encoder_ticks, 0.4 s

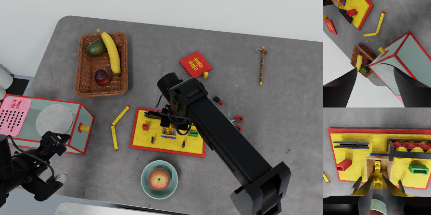R joints 38 131 121 -74 -6 38, 359 -5 92, -1 14 -99, -1 -99 -14, 13. L joints 8 47 53 -57 16 139, 234 289 211, 62 -17 -77, -51 66 -55, 62. Camera 144 5 765, 38 4 -92, 11 -99 0
2477,3543,3430,1203,1979,2481,13,2138,2587,2646,1404,2226,3630,62

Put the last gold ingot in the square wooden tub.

2479,3532,3401,1232,1985,2486,0,2138,2587,2646,1404,2226,3630,62
